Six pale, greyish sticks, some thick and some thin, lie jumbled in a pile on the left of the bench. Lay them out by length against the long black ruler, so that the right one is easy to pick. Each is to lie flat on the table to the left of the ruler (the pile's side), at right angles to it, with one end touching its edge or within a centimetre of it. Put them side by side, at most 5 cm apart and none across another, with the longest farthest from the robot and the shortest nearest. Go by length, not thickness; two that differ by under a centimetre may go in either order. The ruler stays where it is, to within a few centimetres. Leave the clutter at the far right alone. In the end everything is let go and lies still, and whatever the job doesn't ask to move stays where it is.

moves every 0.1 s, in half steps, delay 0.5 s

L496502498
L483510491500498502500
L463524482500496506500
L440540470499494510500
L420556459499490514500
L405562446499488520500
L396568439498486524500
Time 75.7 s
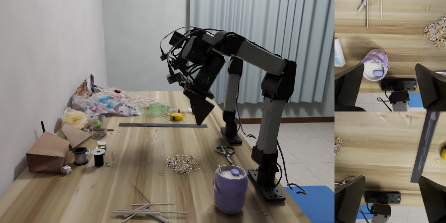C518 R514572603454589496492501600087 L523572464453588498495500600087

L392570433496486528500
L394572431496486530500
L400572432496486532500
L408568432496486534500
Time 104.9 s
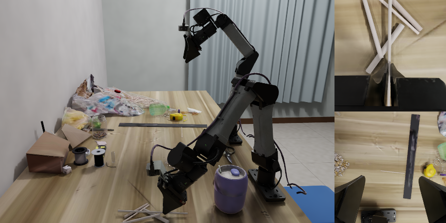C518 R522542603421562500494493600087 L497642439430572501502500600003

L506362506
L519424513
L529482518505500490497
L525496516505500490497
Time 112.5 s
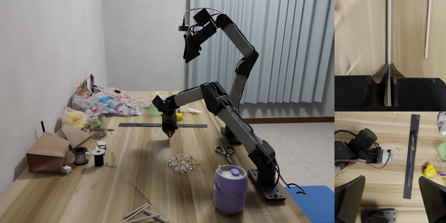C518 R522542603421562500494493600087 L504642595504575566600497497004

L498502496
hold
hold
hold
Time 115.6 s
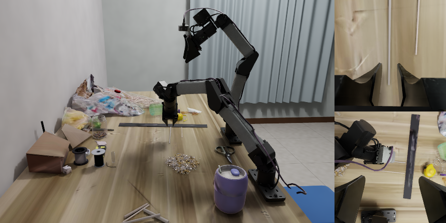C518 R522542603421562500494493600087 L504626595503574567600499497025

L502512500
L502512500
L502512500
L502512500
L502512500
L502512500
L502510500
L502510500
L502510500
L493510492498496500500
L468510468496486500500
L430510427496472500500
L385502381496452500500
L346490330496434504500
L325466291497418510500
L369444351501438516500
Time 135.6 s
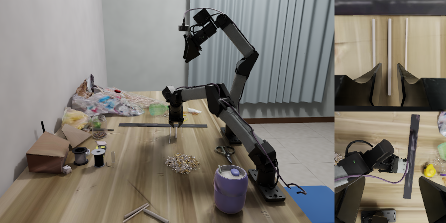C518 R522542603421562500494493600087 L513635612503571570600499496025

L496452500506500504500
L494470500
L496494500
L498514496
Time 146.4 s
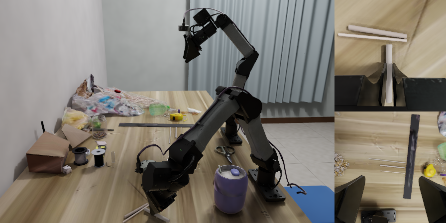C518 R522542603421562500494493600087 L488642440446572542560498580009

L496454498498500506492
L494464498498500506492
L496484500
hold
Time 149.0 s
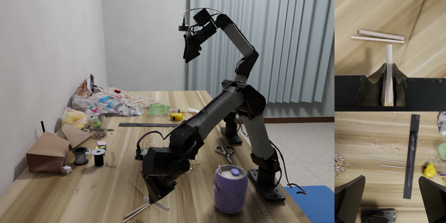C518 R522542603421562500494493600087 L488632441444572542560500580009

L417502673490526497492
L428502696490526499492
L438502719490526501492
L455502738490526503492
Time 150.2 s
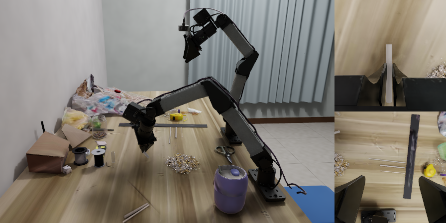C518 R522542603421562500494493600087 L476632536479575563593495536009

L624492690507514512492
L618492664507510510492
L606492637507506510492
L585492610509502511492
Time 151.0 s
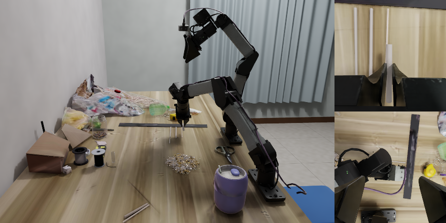C518 R522542603421562500494493600087 L525632610505574567600494499009

L465496522507490512492
L465496522507490512492
L465496522507492512492
L467496522507492512492
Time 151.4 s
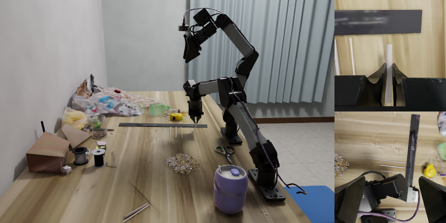C518 R522542603421562500494493600087 L541631621510574567599494492009

L471496520507494510492
L477494513505494508492
L486494507504496506492
L492494503
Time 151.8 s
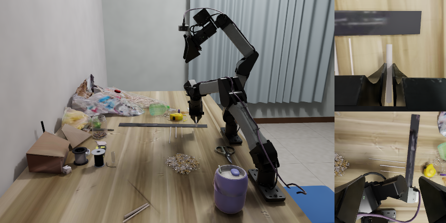C518 R522542603421562500494493600087 L541631621509574567600494494009

L496496502
hold
hold
hold
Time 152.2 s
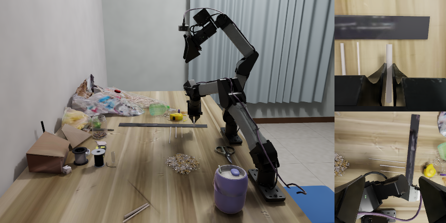C518 R522542603421562500494493600087 L538631624504572569600498496009

hold
L504520500
L506534500
L508546501500500498492
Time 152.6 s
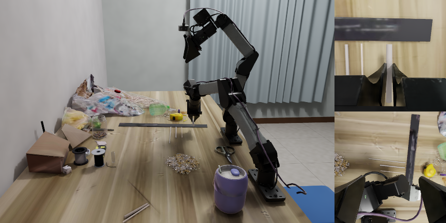C518 R522542603421562500494493600087 L537631624502572570600500497009

L512558497
L514558495
L512548499
L514542499500502498492
L514534497
L514536495
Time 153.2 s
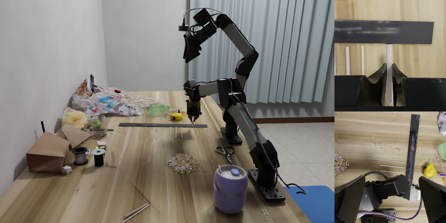C518 R522542603421562500494493600087 L537632625501570571600501497009

L514530497
L514532497
L516534493496502498492
L517532491494502496492
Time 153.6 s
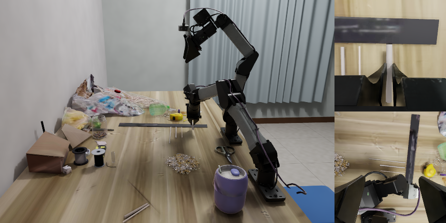C518 R522542603421562500494493600087 L537637625501570571600500498009

L517528491494502496492
L517526491494502496492
L516524493494502496492
L516524493494502498492
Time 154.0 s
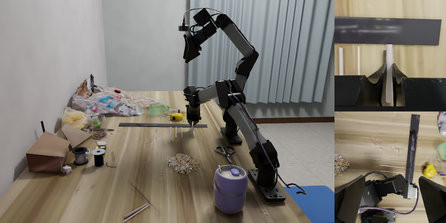C518 R522542603421562500494493600087 L537638626501569572600501498009

L514522493494502498492
L508518493
L506510496
L506504498
L506500500
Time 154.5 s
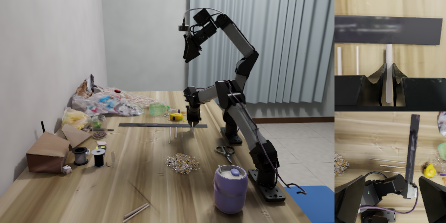C518 R522542603421562500494493600087 L537640626501570572600500498009

L504498500
L504498500
L504498500
hold
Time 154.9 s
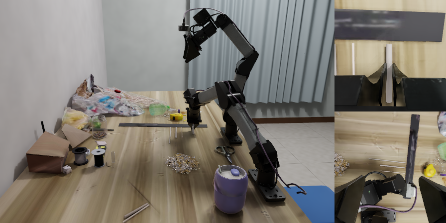C518 R522542603421562500494493600087 L537642624502571570600499498009

hold
L500496500
L498496500
L498496500
L498496500
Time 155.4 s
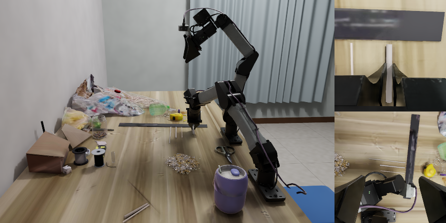C518 R522542603421562500494493600087 L538643624502571570600499498009

L498496500
L498496500
L498496500
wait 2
L498496500502500500514
L500496500502500500512
L500498500500500500511
L498494504
L498492504
L498492504
L498458500
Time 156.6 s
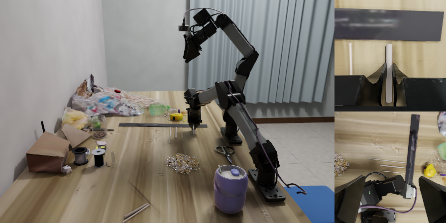C518 R522542603421562500494493600087 L538643624502572570600499498015

L498422498
L498390494
L499364492
L501386488
L503412486
L505446482
L505466484
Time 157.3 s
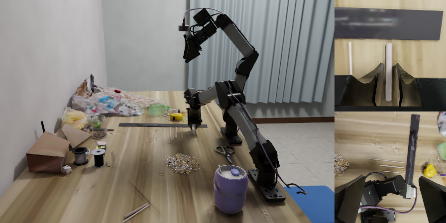C518 R522542603421562500494493600087 L538641624503572569600499498020

L503468488
L501464490
L500462494
L500462500506502502500
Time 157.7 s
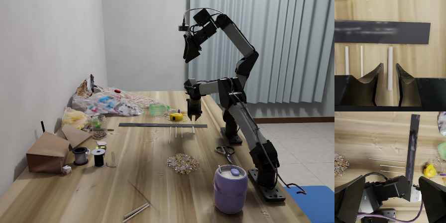C518 R522542603421562500494493600087 L538629625502571571600500498020

L498472502506502502500
L498488504
L500504502
L500512500
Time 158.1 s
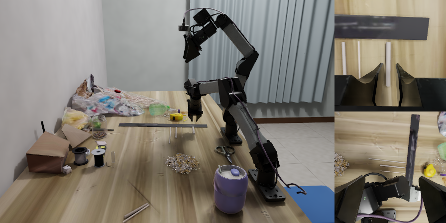C518 R522542603421562500494493600087 L539630623503573568600498498020

L500512500
L500512500
L500512500
L500512500
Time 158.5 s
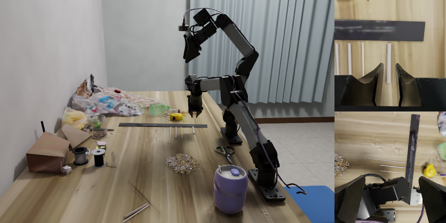C518 R522542603421562500494493600087 L538624623502571571600500497020

L500512500
L500512500
L500512500
L500512498
L500510500
L500510500
L500510500
L500510500
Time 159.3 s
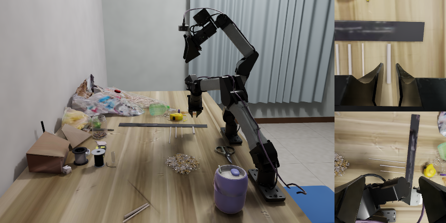C518 R522542603421562500494493600087 L539624624503571571600500497020

L500510500
L488510493498496500500
L455512477498484500500
L407512452496468498500
L353514417494448500500
L303506379496428502500
L270500339494410504500
L333478381498430506500
L327452359503422512500
L317444318503410514500
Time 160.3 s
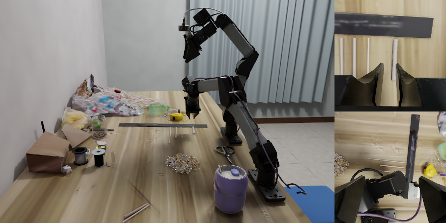C518 R522542603421562500494493600087 L532626619499572570600498503020

L299446251503390516500
L338442301503410518500
L343444262501402520500
L364444235501394520500
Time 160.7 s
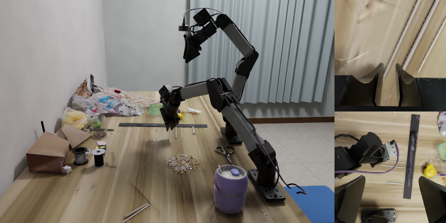C518 R522542603421562500494493600087 L499634595477577559591496541020

L414448308501420518500
L415444252499406520500
L432442213498394524500
L457444285499418522500
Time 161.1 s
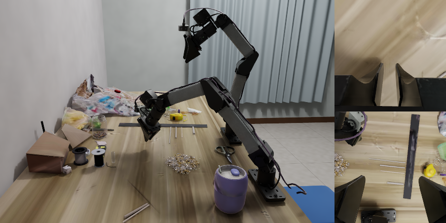C518 R522542603421562500494493600087 L472634560453579540563498577020

L472442250494408526500
L493440233492402528500
L524442213492394528500
L520440285492418526500
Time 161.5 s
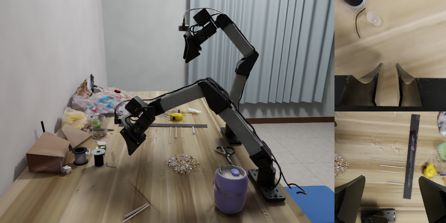C518 R522542603421562500494493600087 L458634523440578516525500597020

L531438296488420525500
L541438324486428525500
L555444333487430523500
L558444345487436523500
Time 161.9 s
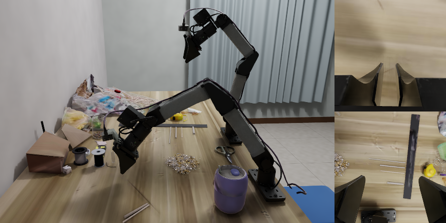C518 R522542603421562500494493600087 L456634483438577486480502598020

L541442384487450521500
L520444441487468519500
L501444478487482517500
L499448492489488515500
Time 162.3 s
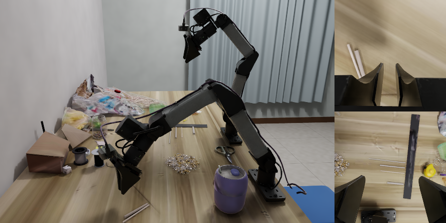C518 R522542603421562500494493600087 L462633450444574462445502583020

L499450492489490513500
L498450494489490513500
L498450494489490513500
L498454494489490511500
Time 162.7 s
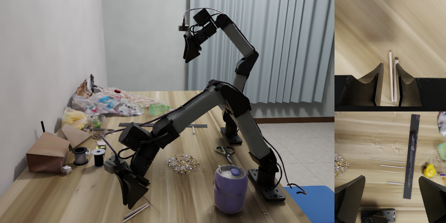C518 R522542603421562500494493600087 L469633433452571449428502570020

L496468496492494507500
L500488498496496504500
L502506498
L504510500
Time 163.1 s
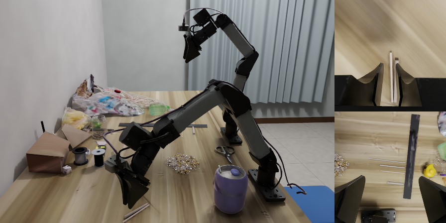C518 R522542603421562500494493600087 L469631432452570447427501568020

L502506500
L500506500
L500506500
L500506500
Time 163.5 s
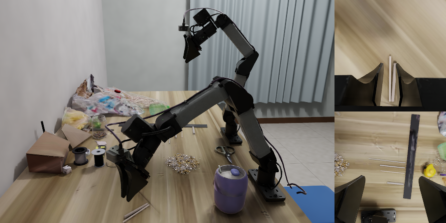C518 R522542603421562500494493600087 L468625432450565443425500566020

L500504500
L500506500
L500506500
L500506502
L500504502
L500504500
L500504500
L500504500
L500504502
L500504502
L500504500
L496532498
L494556496
L492562496
L492572497
L492566497
L490558497
L490552497
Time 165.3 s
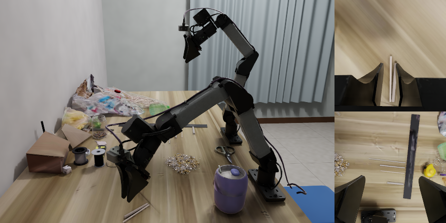C518 R522542603421562500494493600087 L468626432450564442425500566020

L492546497
L494538498
L496534496
L496536496
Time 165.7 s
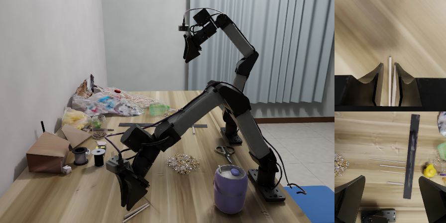C518 R522542603421562500494493600087 L468634431450565443425500566020

L496540494
L498544494
L498542494
L500534494
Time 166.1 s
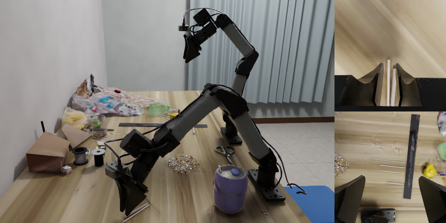C518 R522542603421562500494493600087 L467638431450564442425500566020

L500526494
L502524494
L502524494
L502524494
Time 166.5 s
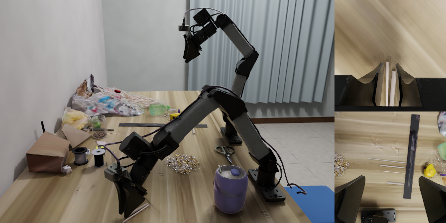C518 R522542603421562500494493600087 L466640431449564442425499566020

L504524494
L504522496
L504514498
L502506500
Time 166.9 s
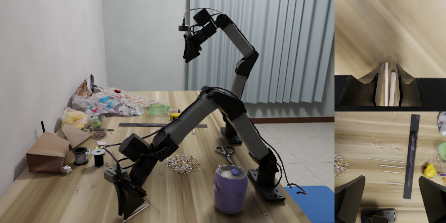C518 R522542603421562500494493600087 L465641431449564442425499566020

hold
hold
hold
hold
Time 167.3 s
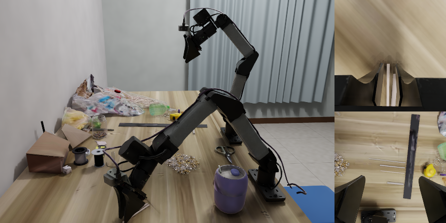C518 R522542603421562500494493600087 L466643430450565443425500566020

L500500500498498500479
L500500500498498500479
L500500500500498500490
hold
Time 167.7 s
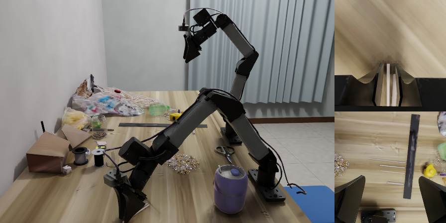C518 R522542603421562500494493600087 L466644430450565443425500566020

hold
hold
L500464500
L500428500
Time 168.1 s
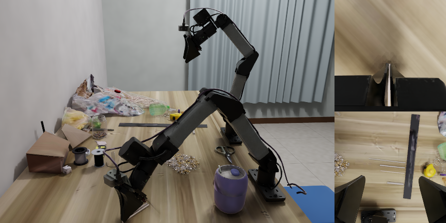C518 R522542603421562500494493600087 L466644430450565443425500566003

L500394500
L500362500
L500334500
L502356500498500506497
L506356500
L512400503
L514426505
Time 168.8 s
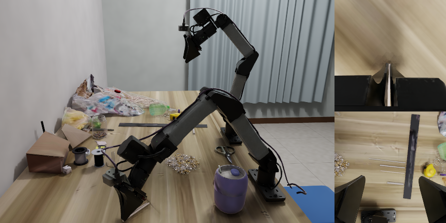C518 R522542603421562500494493600087 L466641430452567444425502566003

L516440505
L512440503
L508436503498498506497
L506434502497498508497
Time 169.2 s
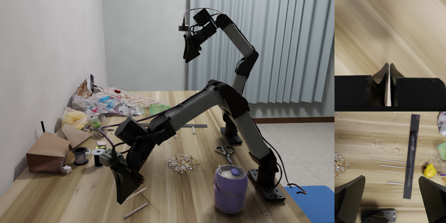C518 R522542603421562500494493600087 L464626430450566443425500566003

L502436500497498508497
L498450498497500508497
L498476498
hold
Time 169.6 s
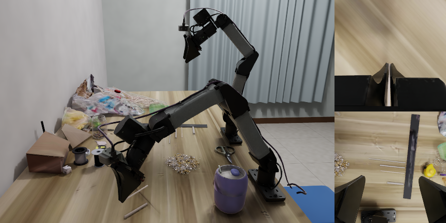C518 R522542603421562500494493600087 L465626430452568444425502566003

L504516500
L502516500
L502514500
L500514500
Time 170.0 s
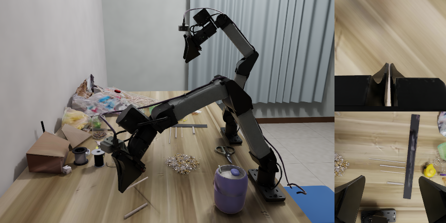C518 R522542603421562500494493600087 L465616430449565443425500566003

L500514500
L500514500
L500514500
L500512500
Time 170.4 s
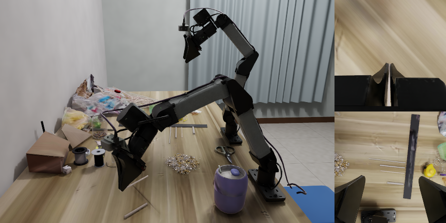C518 R522542603421562500494493600087 L466616430449565443425500566003

L500512500
L500512500
L500512500
L500512500
L500512500
L500510500
L500506500
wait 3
L495500510500502500497
L478504539500514500497
